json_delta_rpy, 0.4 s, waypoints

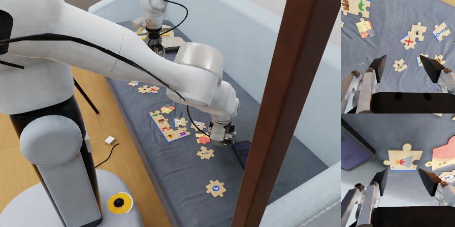R 592 -5 12, 33 35 -88, -74 67 -1, 59. L 464 389 154, 0 0 -100, -27 96 0, 66. Camera 81 -682 823, 30 70 -64, 92 -40 -1

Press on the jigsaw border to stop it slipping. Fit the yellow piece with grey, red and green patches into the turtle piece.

{"right": {"position": {"x": -5.5, "y": 1.7, "z": 13.5}, "rotation": {"roll": -0.2, "pitch": 0.4, "yaw": -0.7}}, "left": {"position": {"x": -1.0, "y": -46.6, "z": -30.3}, "rotation": {"roll": 0.2, "pitch": 0.2, "yaw": 4.2}, "grip": 0.67}}
